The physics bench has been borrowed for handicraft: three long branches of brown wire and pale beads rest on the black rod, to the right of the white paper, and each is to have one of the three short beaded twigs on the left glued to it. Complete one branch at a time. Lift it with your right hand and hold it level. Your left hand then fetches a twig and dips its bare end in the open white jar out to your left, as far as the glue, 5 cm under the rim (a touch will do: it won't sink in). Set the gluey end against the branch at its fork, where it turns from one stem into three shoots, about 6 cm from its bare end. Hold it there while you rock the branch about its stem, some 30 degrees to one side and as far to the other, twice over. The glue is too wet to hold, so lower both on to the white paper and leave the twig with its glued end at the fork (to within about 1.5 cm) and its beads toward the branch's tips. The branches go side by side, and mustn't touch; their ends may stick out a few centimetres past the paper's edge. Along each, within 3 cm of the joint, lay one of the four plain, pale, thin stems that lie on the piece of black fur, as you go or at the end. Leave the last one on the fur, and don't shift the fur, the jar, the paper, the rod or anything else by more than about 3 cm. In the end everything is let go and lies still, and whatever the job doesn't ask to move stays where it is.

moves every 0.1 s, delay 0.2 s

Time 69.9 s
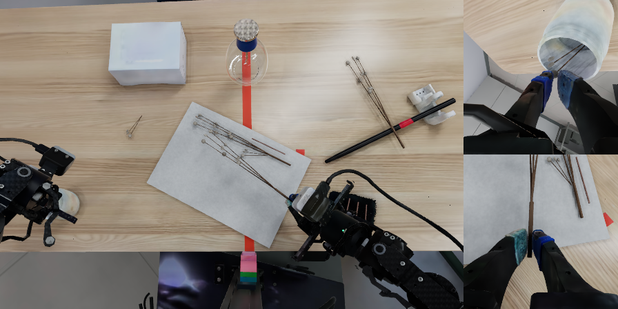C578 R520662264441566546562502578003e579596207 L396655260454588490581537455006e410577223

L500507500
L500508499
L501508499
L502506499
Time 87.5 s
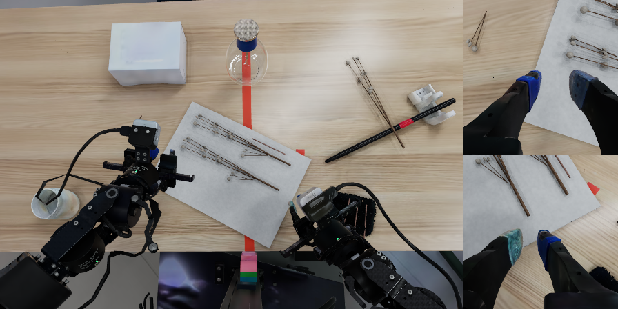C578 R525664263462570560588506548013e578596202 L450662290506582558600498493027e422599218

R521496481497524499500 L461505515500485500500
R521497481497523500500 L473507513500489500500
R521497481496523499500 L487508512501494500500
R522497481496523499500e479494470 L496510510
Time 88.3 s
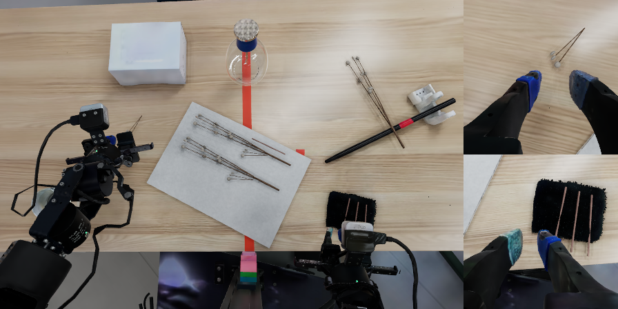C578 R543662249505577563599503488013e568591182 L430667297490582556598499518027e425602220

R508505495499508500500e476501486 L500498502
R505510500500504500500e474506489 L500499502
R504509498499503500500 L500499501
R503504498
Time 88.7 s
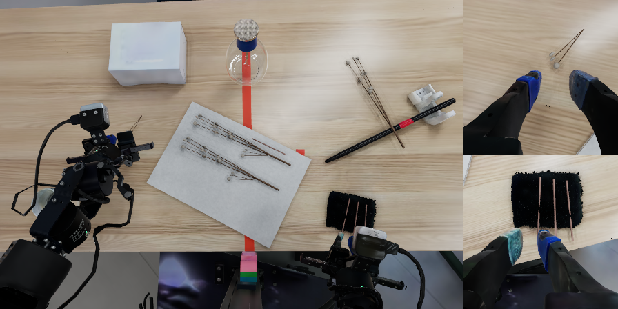C578 R547663247515578561596502473013e562591177 L430667297490582557598499518027e425602220

hold
hold
R501508500
R501514501
R501514503
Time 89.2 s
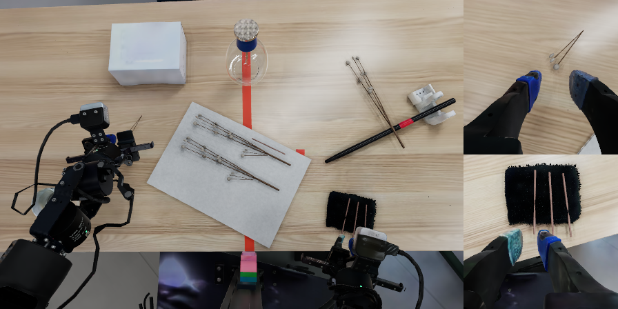C578 R548666245516579559596501472013e559592177 L430667297490582557598499518027e425602220

R500508502e486505499
R500507502e485504497
R502508501
R502508501
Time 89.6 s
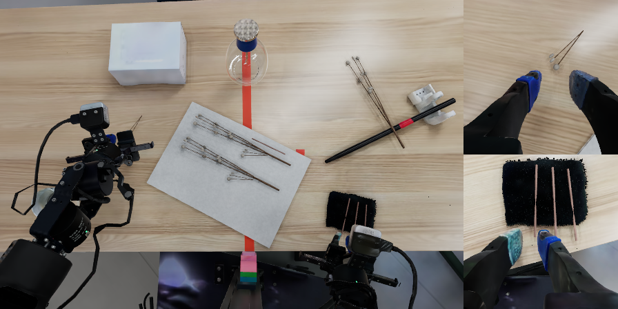C578 R548670247516579560596502472013e556594177 L430667297490581557598499518027e425602220

R501505502
R501505502
R501506503
R501506503e491505502
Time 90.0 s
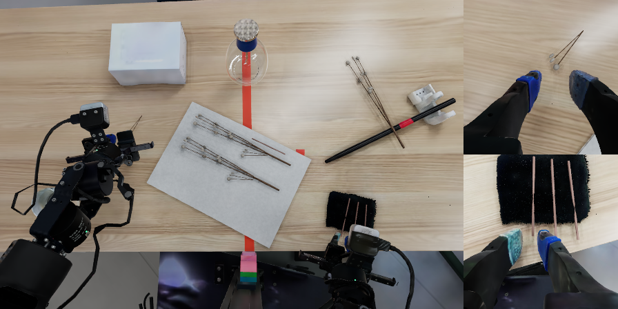C578 R548673246516579559596501472013e554596178 L430667297490581557598499518027e425602220

R501504502500500500495e492503500
R501502501500501500495
R501500501501500500494
R500500501501500500495
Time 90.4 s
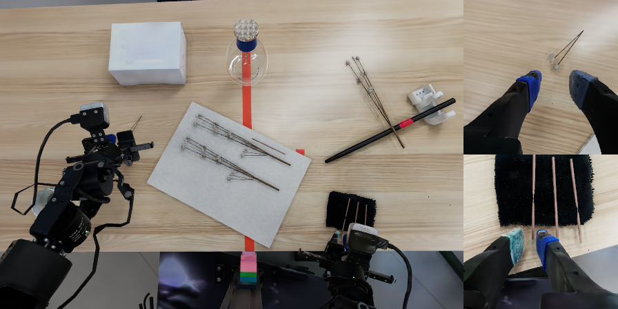C578 R549674247516579559596501472007e552597178 L430667297490581557598499518027e425602220

hold
hold
hold
hold
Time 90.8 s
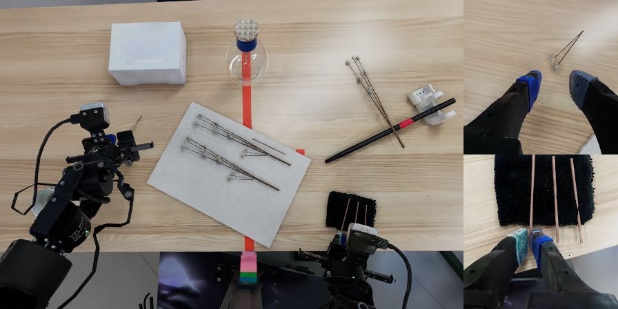C578 R549675247516579559596501472001e552597178 L430667297490581557598499518027e425602220

R501499500500500500504
R500499500
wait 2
R500492500
R499485501
R495483504499493499500
R491485508499486499500
R486486514500480499500
R480487515499476500500
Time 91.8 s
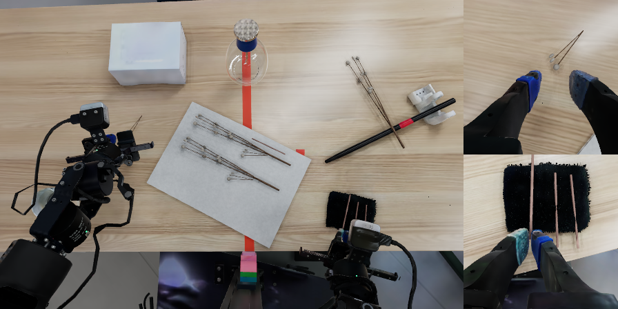C578 R548668250512579560598501479001e555595178 L430667297490581557598499518027e425602220

R480490517499475500500
R481492520500475499500e517506516
R481496518499475499500e514508519
R481498517499476499500
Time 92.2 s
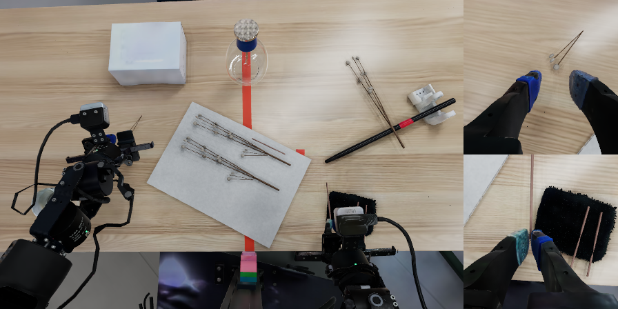C578 R539665256492580559599500514001e564596183 L430667297490581557598499518027e425602220

R482499518499476499500
R482501517499475499500
R483502516499475499500
R483503515498476498500
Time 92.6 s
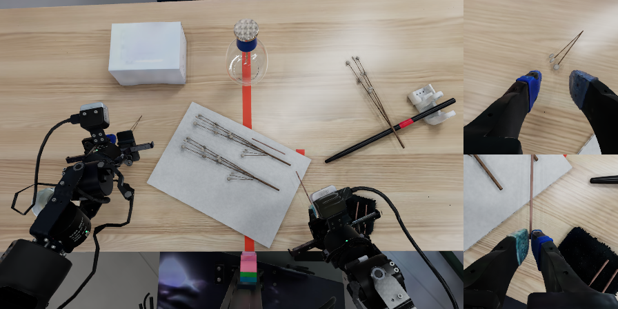C578 R530664263471581552588500548001e568599193 L430667297490581557598499518027e425602220

R484503516498476498500
R484502517499476499500
R487504516499479498500
R487506514499482498500
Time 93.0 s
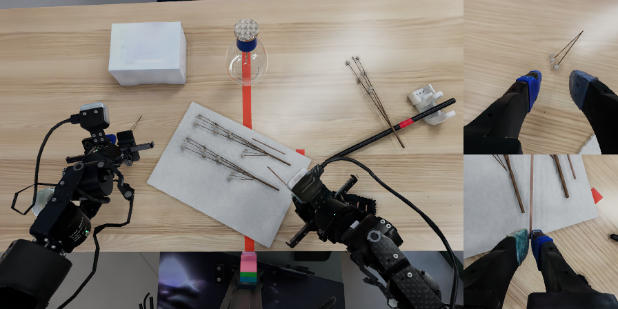C578 R522665269456582537566501576001e570604205 L430667297490581557598499518027e425602220

R487511514499487499500
R485515514499490500500
R489516509499494499500
R494515505
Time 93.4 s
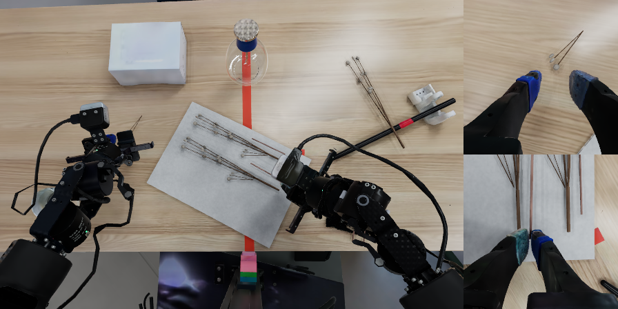C578 R516669275451583526548501587001e568607216 L430667297490581557598499518027e425602220

R498514500e502499511
R500513499e504497510
R503508500
R504504500
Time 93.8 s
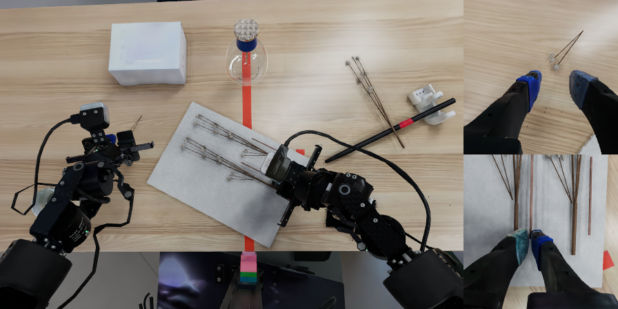C578 R513673276449583525546502589001e566608220 L430667297490581557598499518027e425602220

R502501501
R502501500
R502501500
R502501500
R502501500
R502501500
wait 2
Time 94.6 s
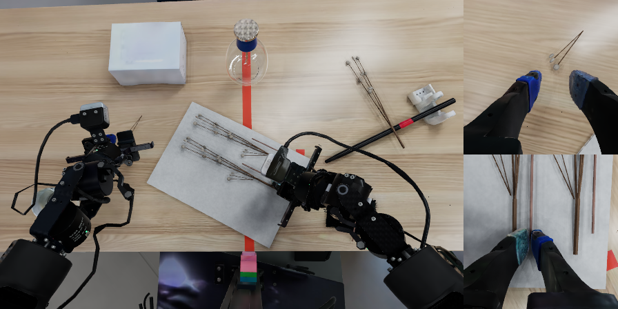C578 R514675276450583525546502589001e566608221 L430667297490581557598499518027e425602220

hold
R500500500500500500514
R500500500500500500508
hold
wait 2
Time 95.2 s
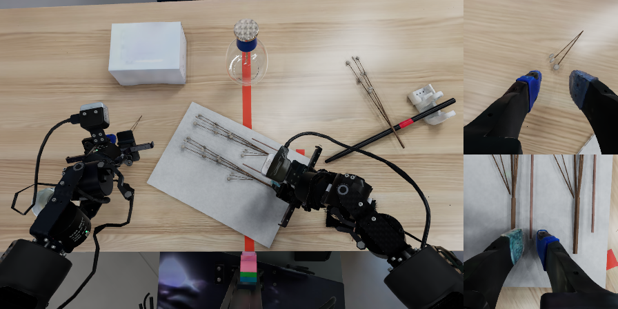C578 R514675276450583525546501589010e566608221 L430667297490581557598499518027e425602220

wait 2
R500492501
R500485500
R510481502501504502500
R522481505502508503500
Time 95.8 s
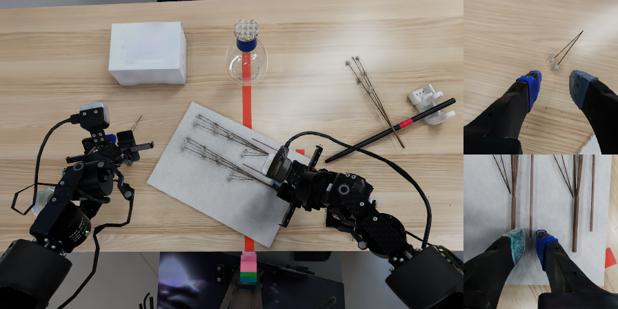C578 R514672276451584524546501589009e568607220 L430667297490581557598499518027e425602220

R540481507503513502500
R548477509504516503500
R555482510504516503516e525476486
R556488510503516503516e521477490
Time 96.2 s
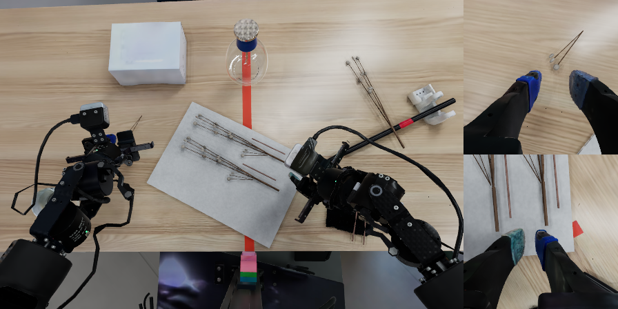C578 R526665279452581534558501581009e574602217 L430667297490581557598499518027e425602220

R558495509503516502508
R560498509503516502500
R560499508502516503500
R560499508502516502500
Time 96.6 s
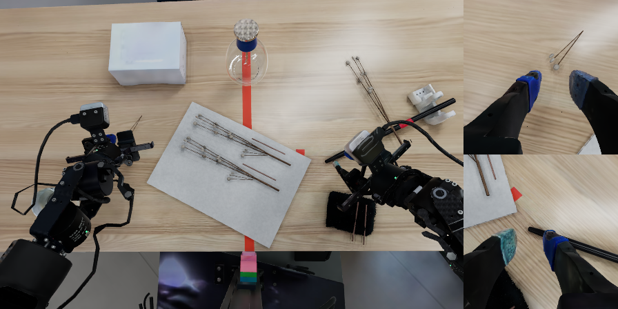C578 R548660285457576549575499566023e582594213 L430667297490581557598499518027e425602220

R555499507502514502500
R549499506501513502500
R541501506501511502500
R534500508502509502500
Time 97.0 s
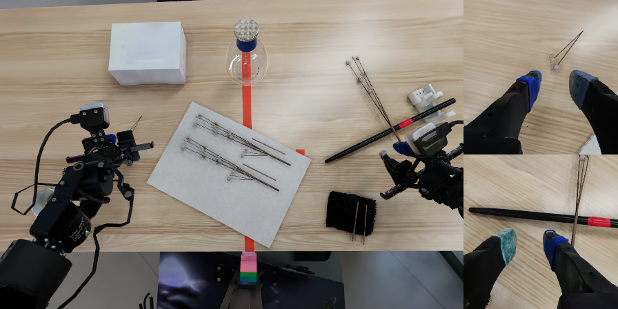C578 R573660289467573560588501547023e584591213 L430667297490581557598499518027e425602220

R518505505501506501500
R505510504
R496509502
R497504500e501499504
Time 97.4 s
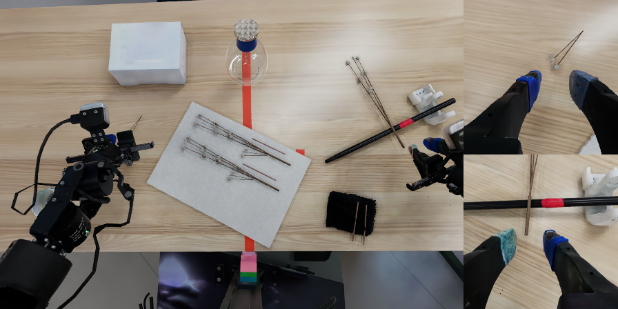C578 R583660292472571565592500539023e584592215 L430667297490581557598499518027e425602220

R497501500e502497503
hold
hold
hold
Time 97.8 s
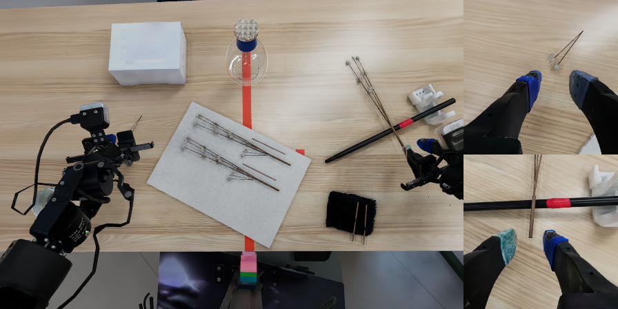C578 R581662292471571564592501539023e583593217 L430667297490581557598499518027e425602220

hold
R497506504500502501500
R496511507500503501500
R493513507500503501500
R494512504499503500500
R497509504
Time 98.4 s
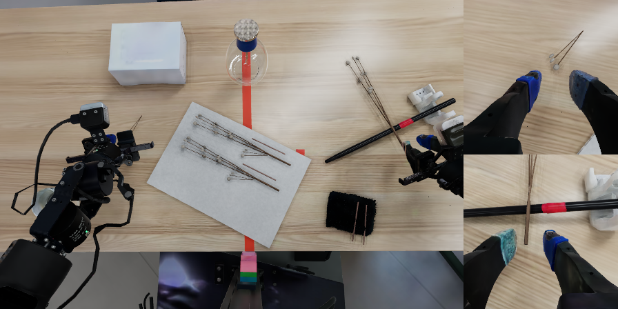C578 R581664294473571566593501537023e582594218 L430667297490581557598499518027e425602220

R497509503
R497507501
R497506501
R498507502
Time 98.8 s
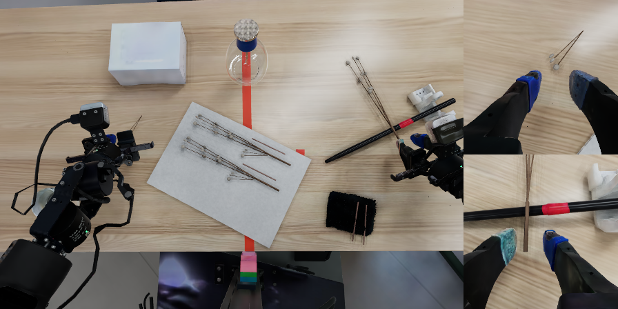C578 R580667296475571566594501534023e579597220 L430667297490581557598499518027e425602220

R497508502
R497506501500501501477e500499505
R497503499500501501477e502497503
R499502498499499499490
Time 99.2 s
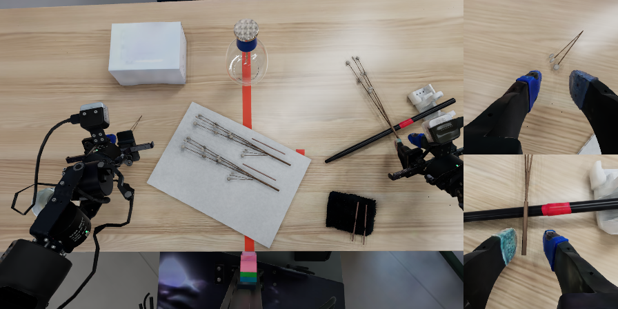C578 R580669297475571566594502534017e578598222 L430667297490581557598499518027e425602220

R502500499
hold
hold
hold
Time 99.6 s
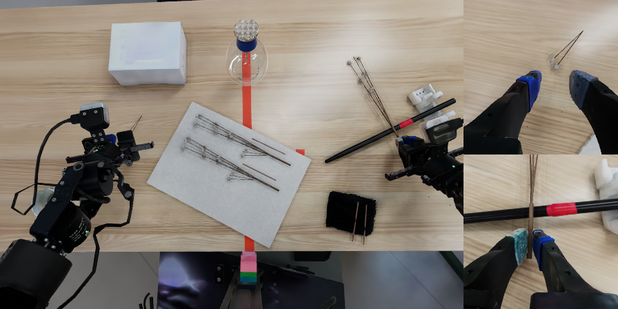C578 R579670296475571566594502534003e579597222 L430667297490581557598499518027e425602220

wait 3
R500493500
R499486499
R486487488501497501497
R473492477502495501497
R458495466501493502497
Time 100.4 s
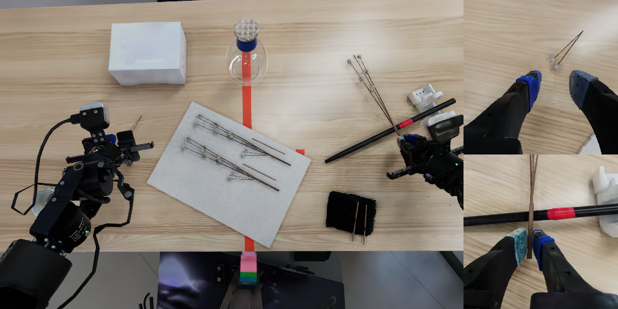C578 R578665295475571566594501535003e581595219 L430667297490581557598499518027e425602220

R450494460501491502497
R447492460502490502497
R447492461502490502497
R443494467502487503497
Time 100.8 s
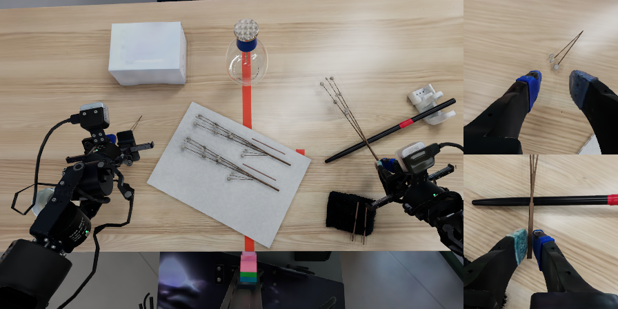C578 R561664279467570563589501545003e584590209 L430667297490581557598499518027e425602220

R440495473503484503497
R441496482503483504497 L501506501500499500500
R441498488502483505497 L502513502500498500500
R451498495502486503497e487519499 L504516503
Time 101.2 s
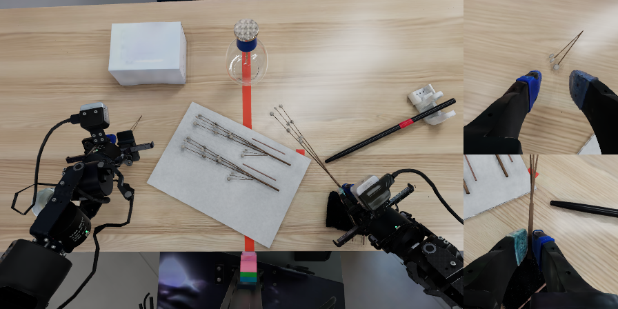C578 R539662267453568557578501563003e584589205 L430667298490581557598500519027e426602221

R459497498503488503497e487517500 L505514504
R469497499502492503497 L503510504
R477498500501494502497 L502509503
R487498500501496502497 L502505502
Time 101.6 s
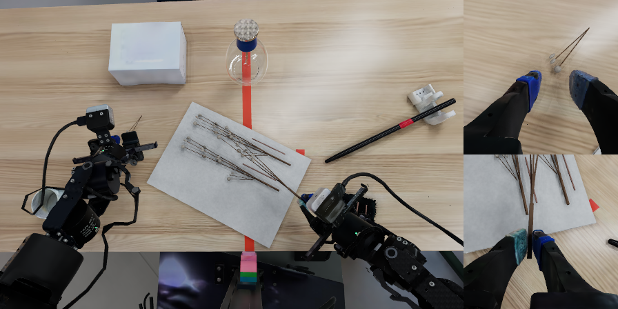C578 R523662265442565549565501576003e580594205 L430673298489582557598500520027e428604223

R494498501 L502502501
R498499501 L501501501
R498499501 L501501501
R498499501
